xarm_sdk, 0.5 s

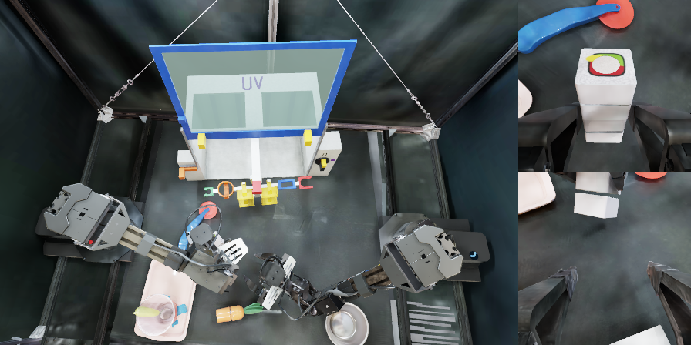R -89 17 46, 43 79 -45, 88 -48 -1, 61. L -48 109 71, 47 16 -87, 58 -80 17, 36. Camera -192 -4 1000, 39 2 -92, 6 -100 1
right.set_servo_cartesian([-89.0, 16.5, 46.0, -179.2, -63.5, 60.6])
right.set_gripper_position(833)
left.set_servo_cartesian([-48.0, 109.4, 71.0, 168.9, -27.8, 41.2])
left.set_gripper_position(497)

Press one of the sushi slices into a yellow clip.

right.set_servo_cartesian([-90.0, 23.3, 49.8, -179.2, -65.3, 59.1])
right.set_gripper_position(847)
left.set_servo_cartesian([-43.2, 105.7, 68.5, 171.2, -4.2, 47.4])
left.set_gripper_position(0)
